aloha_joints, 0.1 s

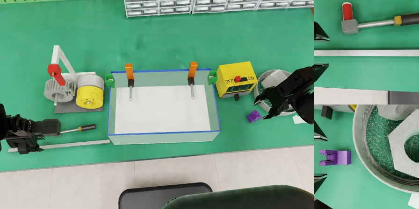R joints -24 -42 22 -68 -149 17 -87, 447 -372 71, -6 24 -97, -96 -28 -1, 54. L joints -93 61 -143 -81 23 9 -41, 408 465 48, 0 0 -100, -100 1 0, 36. Camera 151 58 862, 41 -4 -91, -10 -99 0
[-1.623, 1.063, -2.490, -1.416, 0.394, 0.151, -0.710, 0.34, -0.411, -0.732, 0.390, -1.190, -2.609, 0.305, -1.519, 0.51]

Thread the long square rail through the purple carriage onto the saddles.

[-1.549, 1.023, -2.475, -1.349, 0.416, 0.119, -0.676, 0.33, -0.428, -0.734, 0.474, -1.150, -2.632, 0.300, -1.449, 0.51]
